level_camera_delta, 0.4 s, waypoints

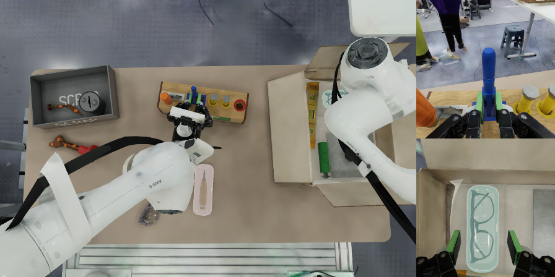R 445 819 231, 43 90 1, 3 0 -100, 69. L -50 789 212, 14 35 92, 99 -1 -15, 19. Camera 904, -1 99 11, 100 1 0

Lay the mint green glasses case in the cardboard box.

R500500500500500500500 L501504500500500500485
